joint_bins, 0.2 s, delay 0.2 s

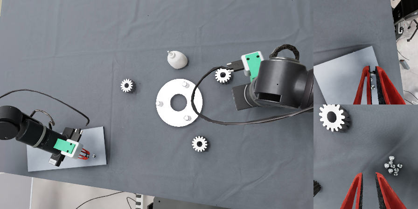R joints 20 133 -58 -22 -77 65, 366 -195 64, 5 15 -99, 24 -96 -13, 18. L joints -11 113 -52 -5 68 44, 202 282 67, -39 -36 -85, -92 21 34, 8. Camera 298 -197 703, 8 36 -93, 3 -93 -36

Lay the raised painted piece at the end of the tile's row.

125 131 120 126 127 124 48 146 118 149 182 141 84 0
